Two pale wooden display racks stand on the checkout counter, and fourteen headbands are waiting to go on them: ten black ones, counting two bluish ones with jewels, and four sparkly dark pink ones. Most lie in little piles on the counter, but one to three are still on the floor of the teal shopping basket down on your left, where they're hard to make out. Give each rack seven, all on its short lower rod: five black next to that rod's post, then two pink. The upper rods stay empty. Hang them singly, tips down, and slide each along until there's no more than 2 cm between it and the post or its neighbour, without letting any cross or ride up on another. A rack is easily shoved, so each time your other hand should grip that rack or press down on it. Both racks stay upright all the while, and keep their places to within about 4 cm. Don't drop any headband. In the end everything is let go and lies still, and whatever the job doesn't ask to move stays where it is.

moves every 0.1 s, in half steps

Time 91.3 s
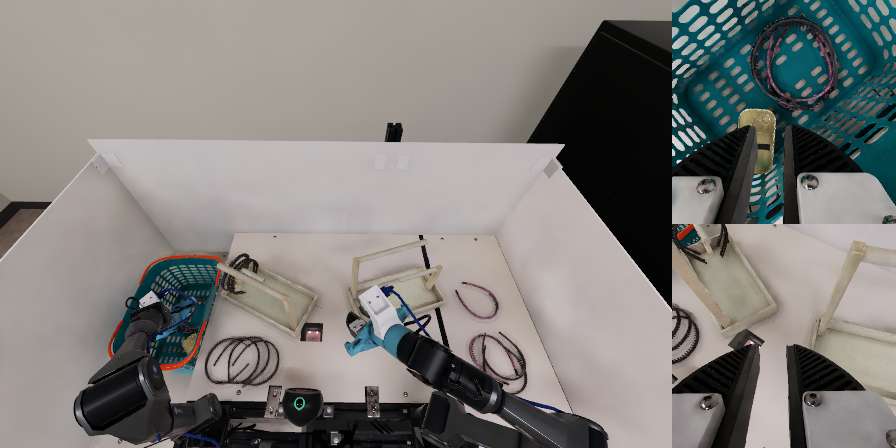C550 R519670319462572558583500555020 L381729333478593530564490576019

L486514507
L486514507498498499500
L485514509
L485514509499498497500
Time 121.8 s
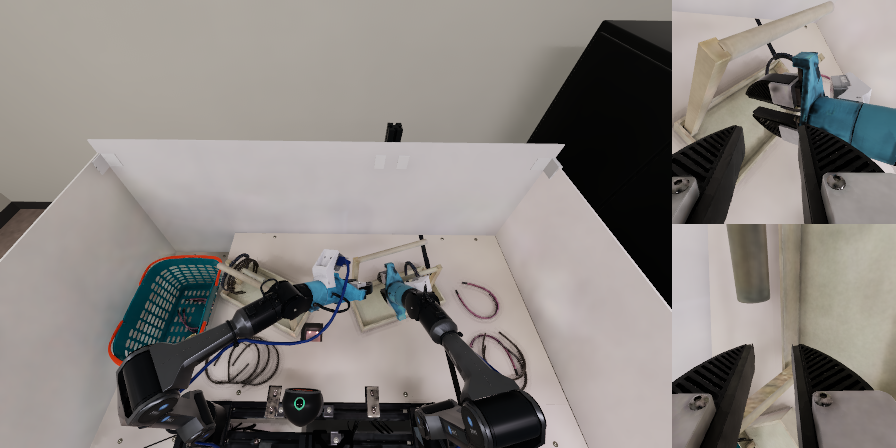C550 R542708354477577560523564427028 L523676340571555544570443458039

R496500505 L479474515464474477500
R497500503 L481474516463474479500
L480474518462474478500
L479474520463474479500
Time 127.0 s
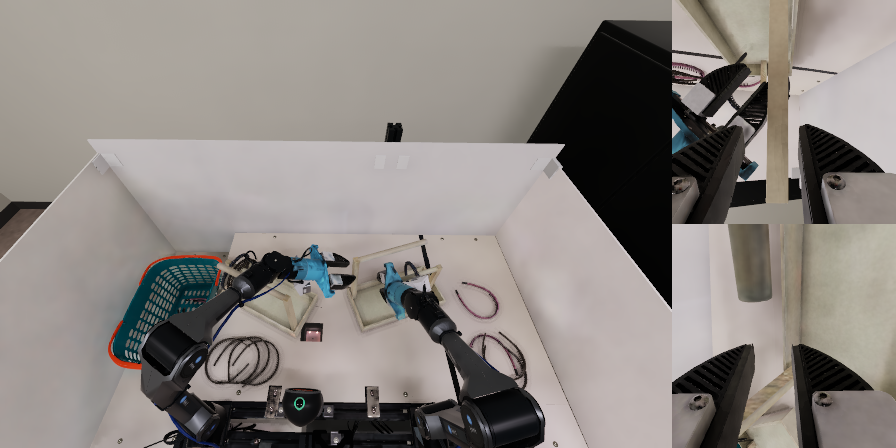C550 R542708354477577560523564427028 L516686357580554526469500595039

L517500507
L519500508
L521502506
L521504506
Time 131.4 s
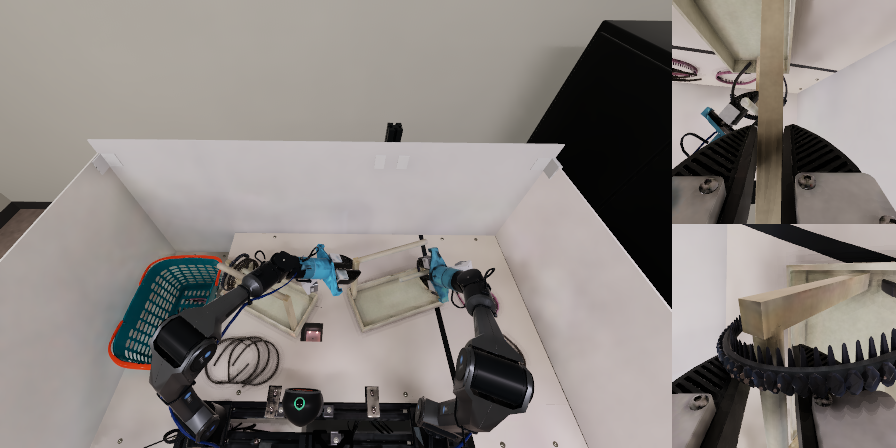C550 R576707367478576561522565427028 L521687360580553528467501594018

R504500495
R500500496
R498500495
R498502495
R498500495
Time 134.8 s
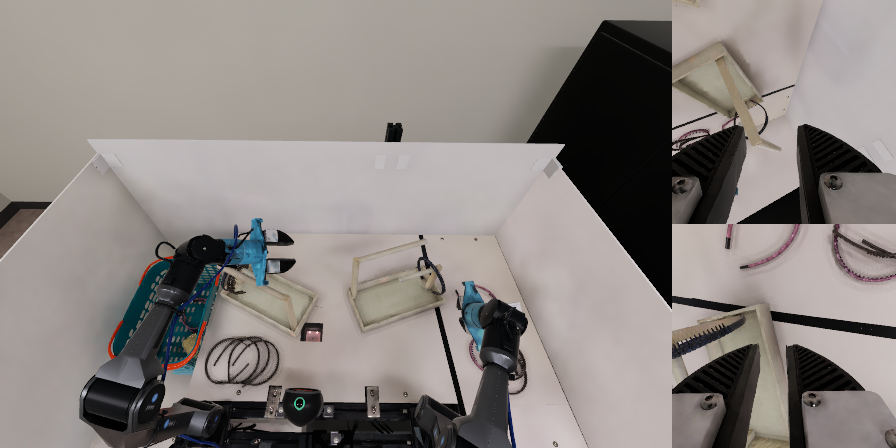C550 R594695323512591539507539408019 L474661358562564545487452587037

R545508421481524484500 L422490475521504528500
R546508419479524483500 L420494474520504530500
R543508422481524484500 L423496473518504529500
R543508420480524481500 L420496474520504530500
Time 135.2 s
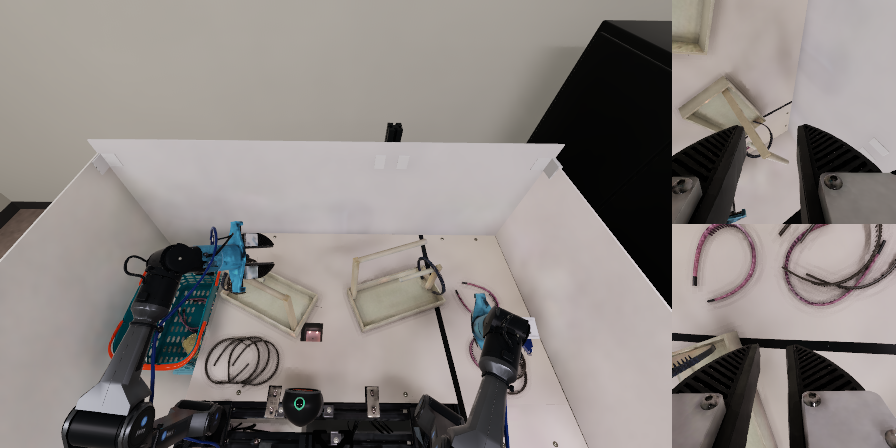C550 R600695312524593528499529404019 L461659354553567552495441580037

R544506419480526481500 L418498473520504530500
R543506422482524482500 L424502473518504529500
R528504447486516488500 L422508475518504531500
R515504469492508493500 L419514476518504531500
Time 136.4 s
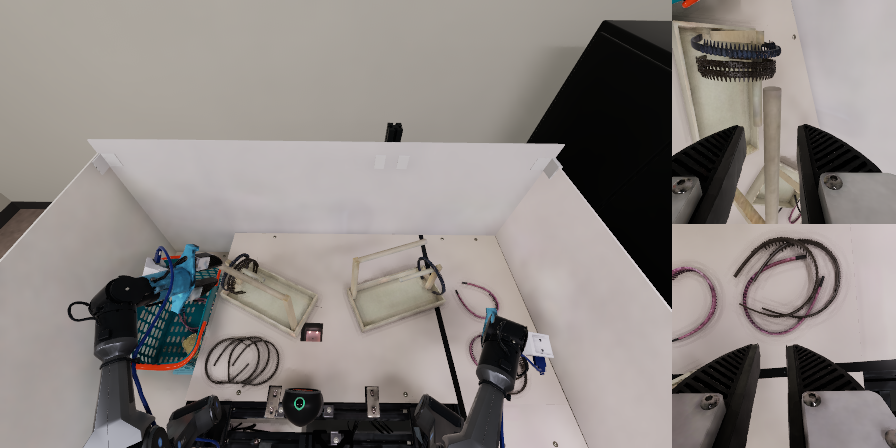C550 R606695301535593515490520403019 L426669347529571564529429564037

L498536527498506504500
L505530530
L506524528
L504518523
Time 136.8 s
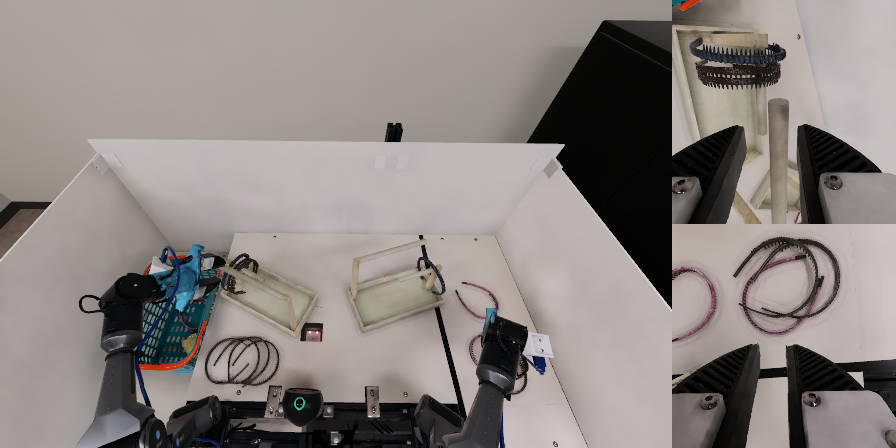C550 R606695301535593515490520402019 L426673350530571564530430564037

L502516520
L505516519
L507516520
L506518522
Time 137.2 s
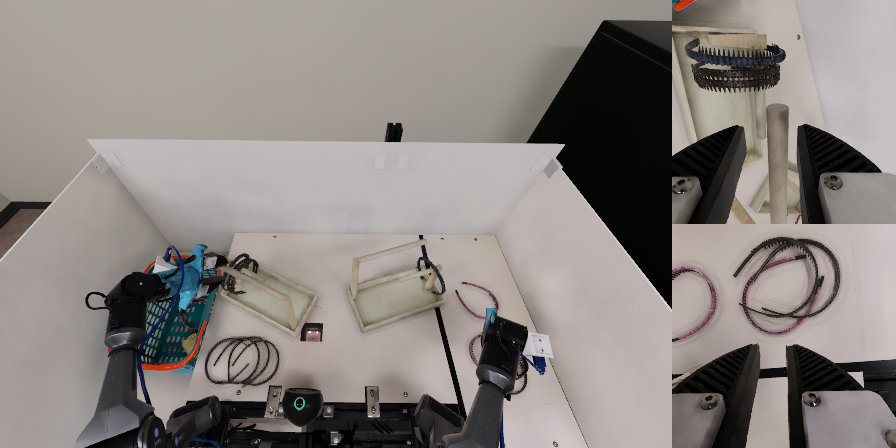C550 R606695301535593515490520402019 L427675352530571564531430564037

L506516522
L504514517
L504510512
L501506509
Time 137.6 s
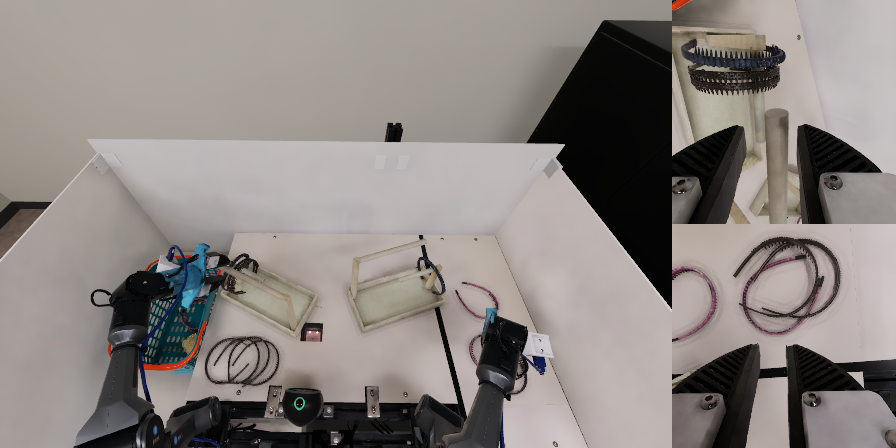C550 R606695301535593515490520402019 L427676353530571564531430564037

L501506509
L501506509
L501506509
L501504507
L502502505
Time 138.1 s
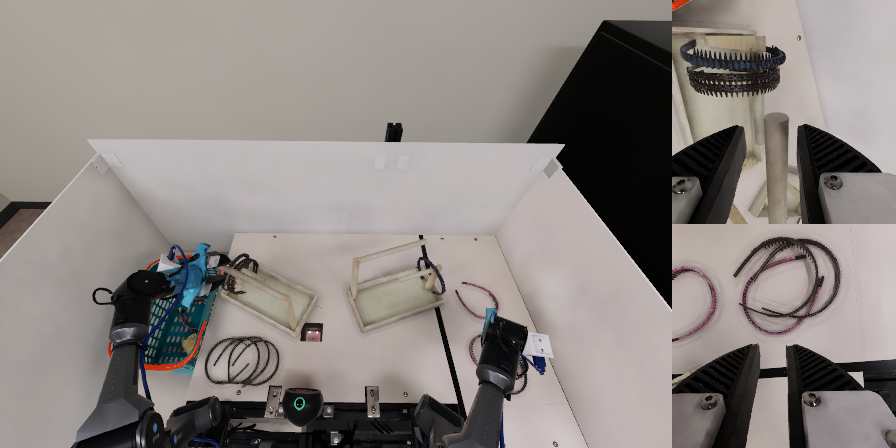C550 R606695301535593515490520402019 L427677354530571563531430564037

hold
hold
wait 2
R510514497498508504500
R518528492494518509500
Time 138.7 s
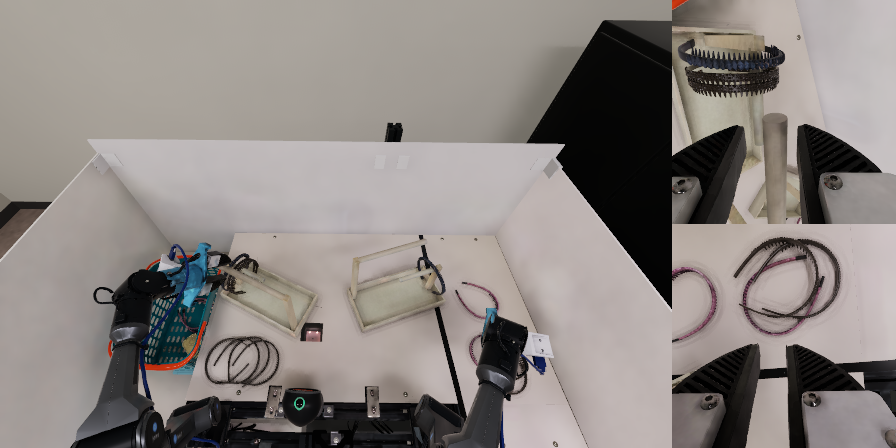C550 R607696301535593515488520403019 L427677354530571563531430564037

R531548489492528514500
R537562485488536519500
R540570482487540521500
R540572482486542523500
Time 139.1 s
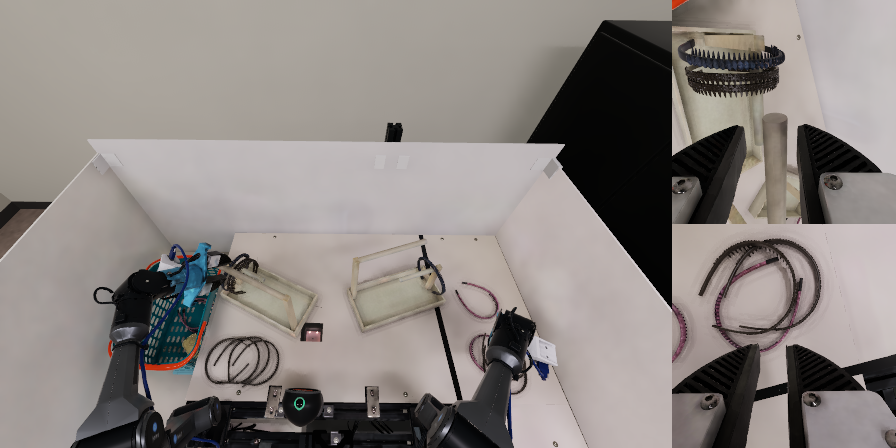C550 R612705298527596501468510406019 L427677354530571563531430564037

R537566483490540520500
R535556488493534517500
R531544493495530513500
R522526498499520508500
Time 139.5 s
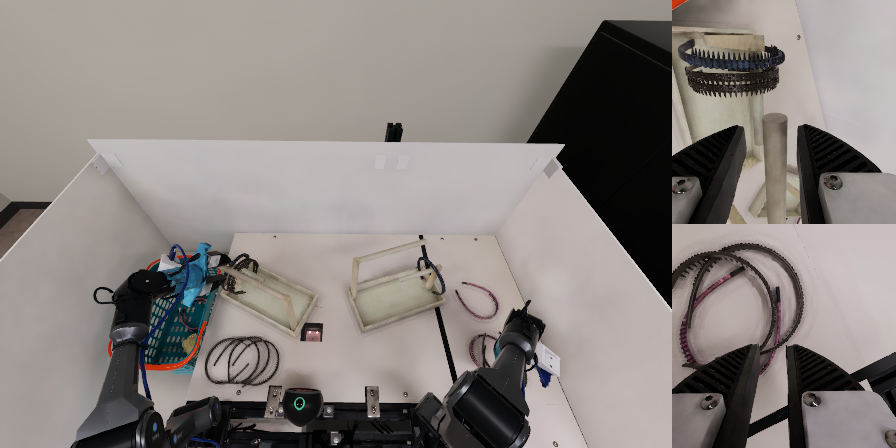C550 R617715295518598491452500412019 L427677354530571563531430564037

R517520500500516506500
R515518500500516506500
R515520500500516506500
R513518499500514506500
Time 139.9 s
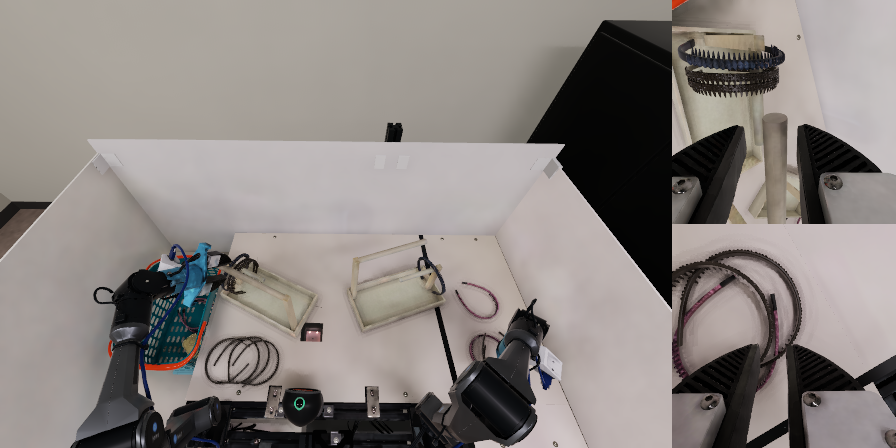C550 R619718294514598488446497416019 L427677354530571563531430564037

R513516501500514506500
R513516501500512506500
R513516501500512506500
R511514500500512504500
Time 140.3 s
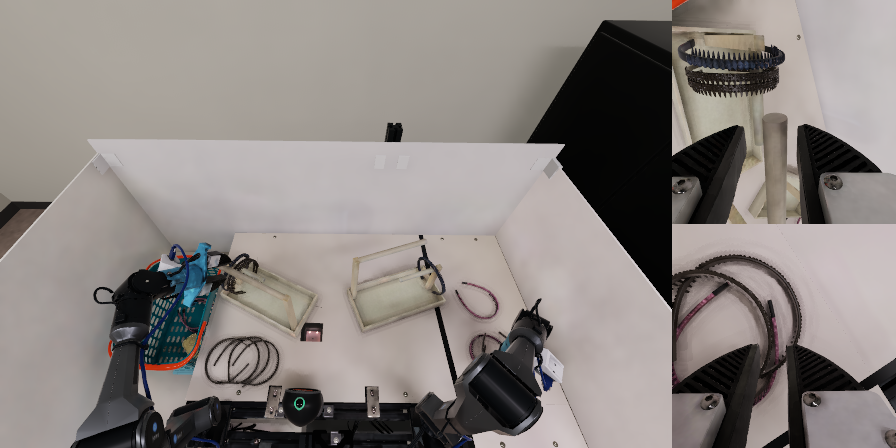C550 R620720293511598485442495419019 L427677354530571563531430564037

R507508503501510503500
R505504504501508503500
R505502504
R505500504
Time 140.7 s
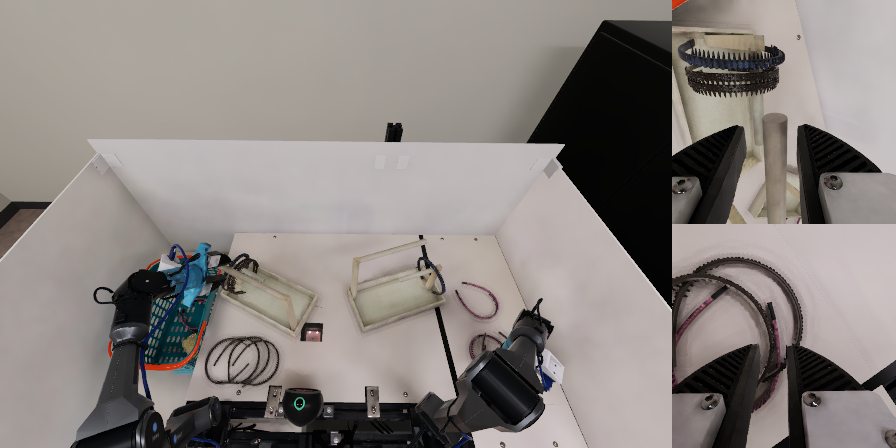C550 R621721293511598485440494420019 L427677354530571563531430564037

R503500503
hold
hold
hold
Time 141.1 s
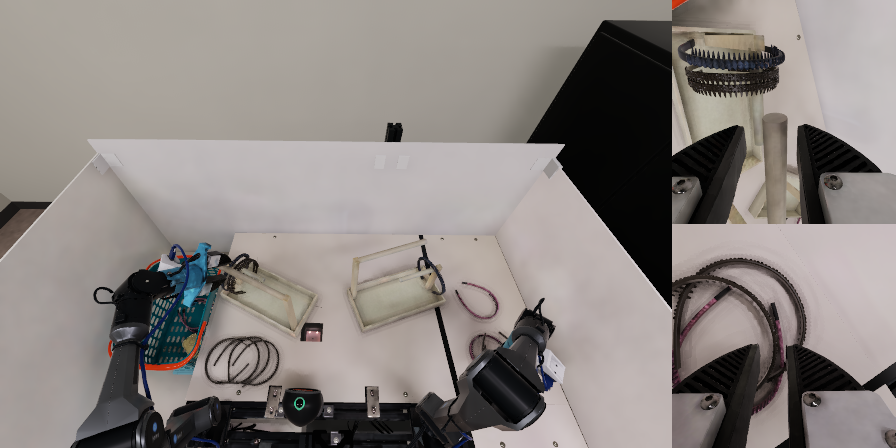C550 R621721294510598486439495421019 L427677354530571563531430564037

hold
hold
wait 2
R499520497 L501496503
R499538497498502499500 L502494505
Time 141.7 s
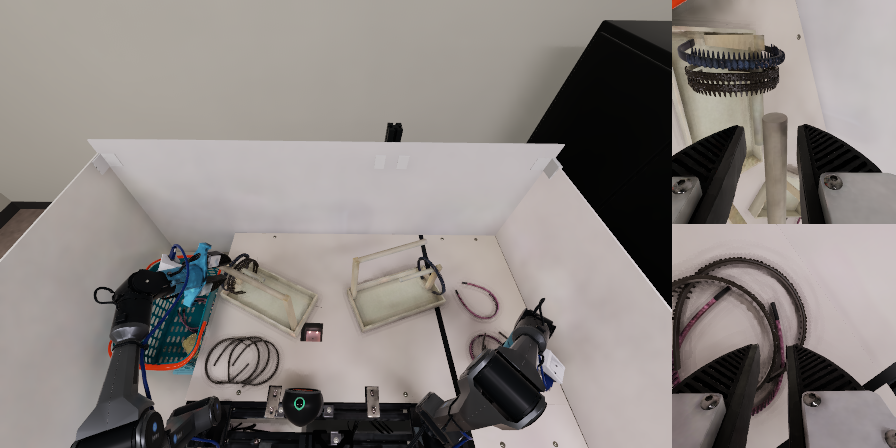C550 R621722294510599486438495422019 L428677354530571563531430564037

R495546496 L502494505
R496546494 L498494504
R496536494 L497494503
R498526495 L497494501
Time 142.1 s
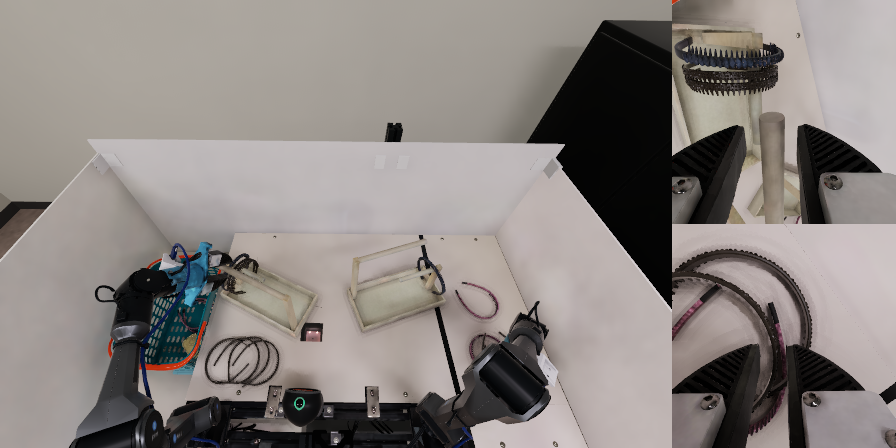C550 R621729294509599486436495423019 L428677355531571563531430564037

R498516495 L497494501502498501464
R498510495 L497496501502498501464
R497506492 L497498501502500501478
R495506491 L498498499500500500484
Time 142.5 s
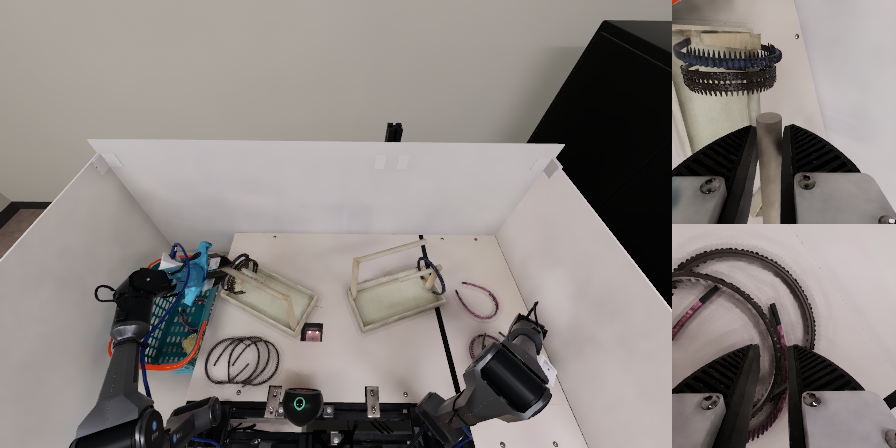C550 R621730294509599486436495423019 L428677355530571563530430564017

R495506491 L498498499500500500484
R494506493 L498498499500500500484
R496504494
hold
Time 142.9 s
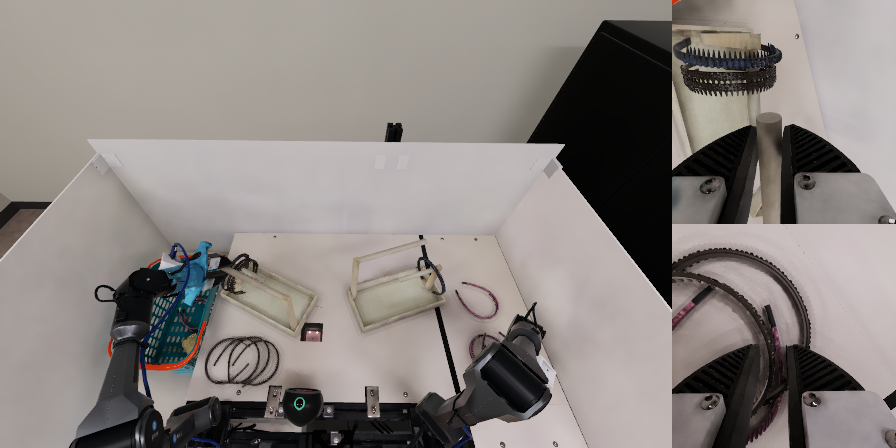C550 R621730293509598485437494422019 L428677355530571563530430564017

hold
hold
hold
hold
R500500500500500500481
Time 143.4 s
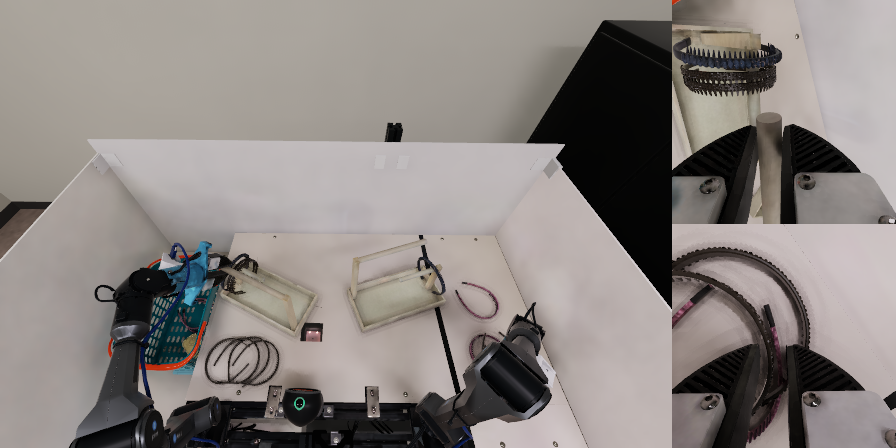C550 R621730293510598485437494422013 L428677355530571563530430564017

R500500500500500500481
R500500500500500500494
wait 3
R500492500
R500486500
R501478503
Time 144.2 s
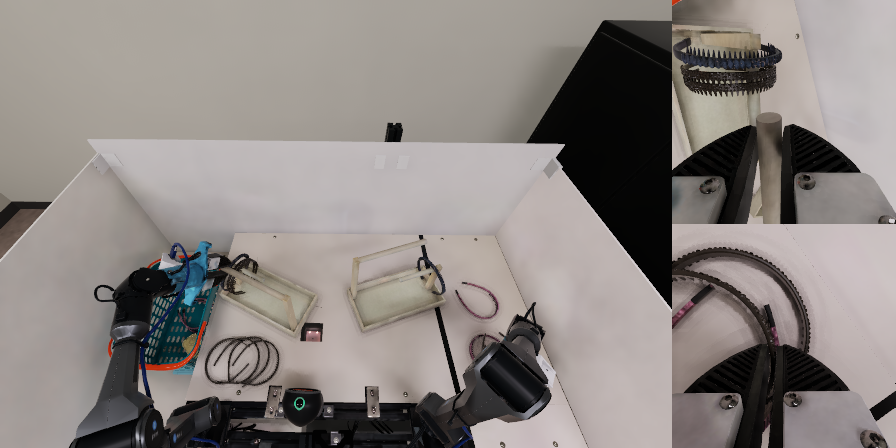C550 R621730293510598485437494422005 L428677355531571563531430564017

R501468503
R501460503
R501460503
R500466504
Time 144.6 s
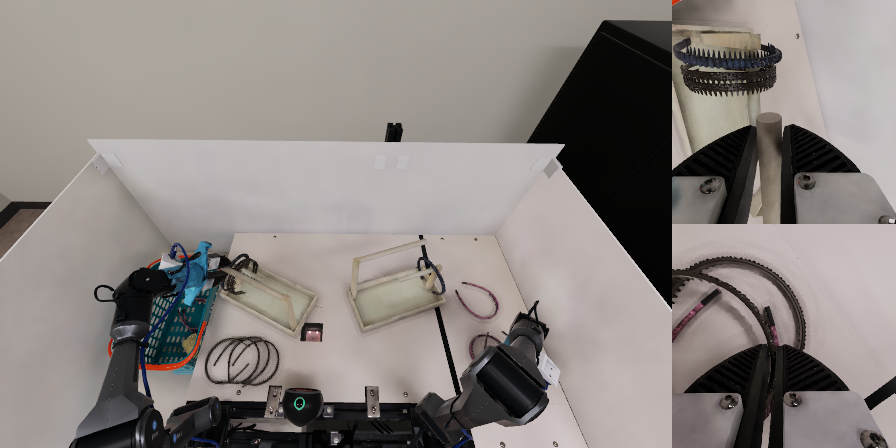C550 R621726293510598484438494422005 L428677355531571563531430564017

R500470504
R500472504
R500472504
R500472504
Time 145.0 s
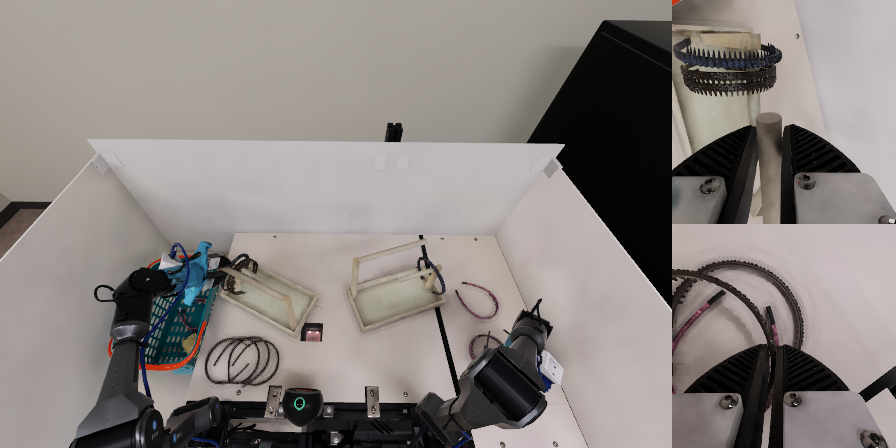C550 R621723293510598484438494422005 L428677355531571563531430564017

R498472504
R498476506
R498482506
R500486504
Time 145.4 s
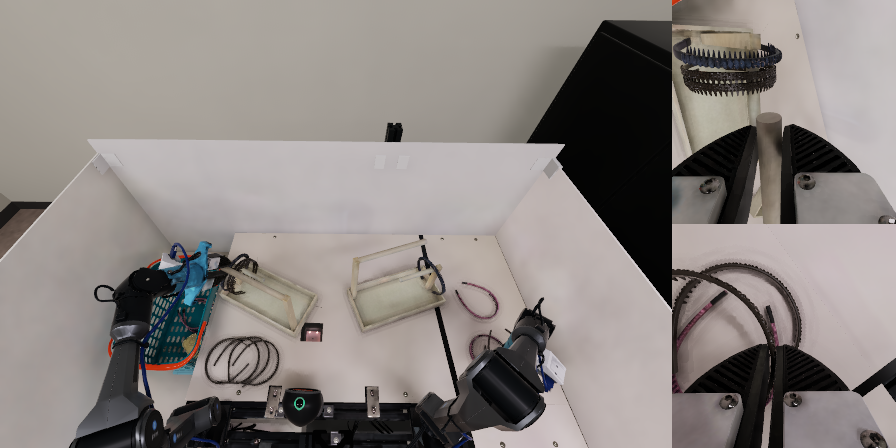C550 R621721293510598484438494422005 L428677355531571563531430564017

R500488504
R500488506
R500490504
R499494502
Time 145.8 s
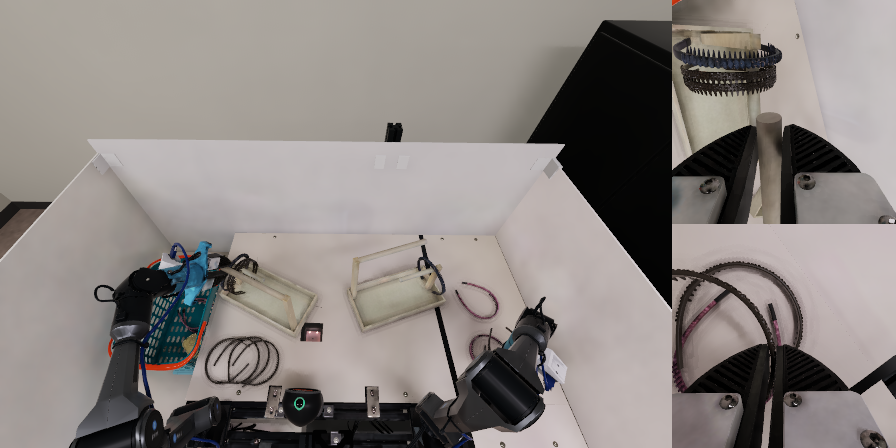C550 R621719294510598485438494422005 L428677355531571563531430564017

hold
hold
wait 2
R489490511503490497496
R476482521509482493496
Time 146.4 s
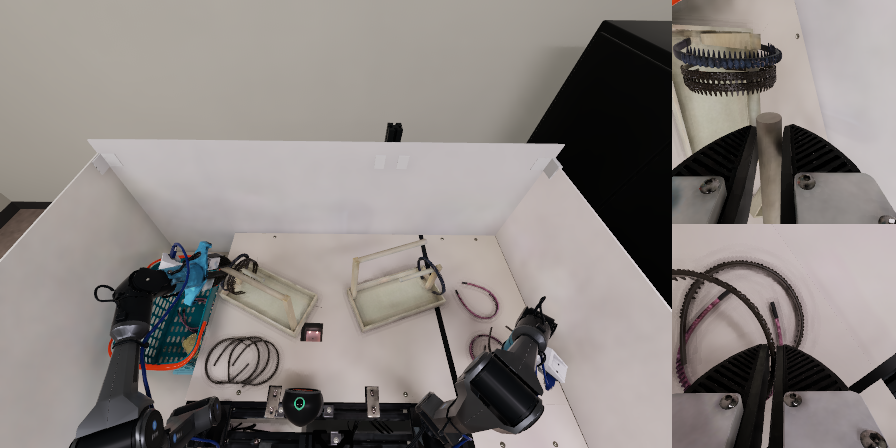C550 R621718295512598487439496421005 L428677355531571563531430564017

R459472533513470490496
R446472538515464489496
R442468541518460488496
R441468543520458489496
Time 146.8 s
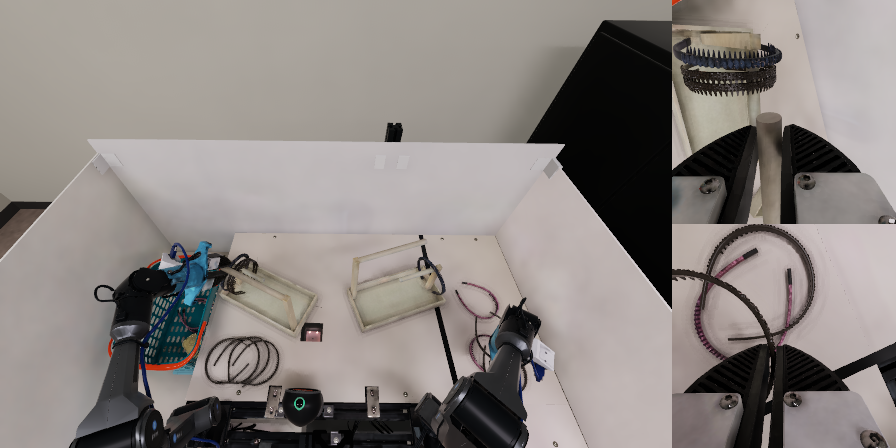C550 R612711300520598498456507410005 L428677355531571563531430564017

R445468545521456487496
R444468546521456487496
R444468546521458487496
R445468545521458487496
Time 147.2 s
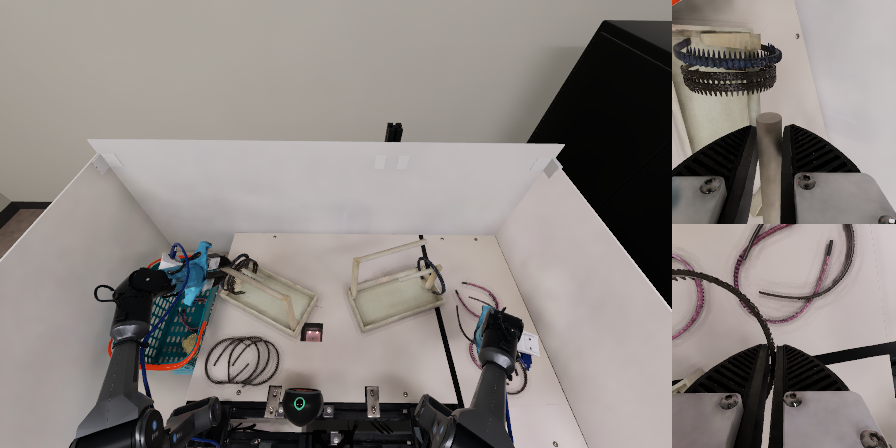C550 R603705307525596515481520404005 L428677355531571563531430564017

R445470545521458485496
R445470545521456485496
R445470545521456487496
R448468543521456485496
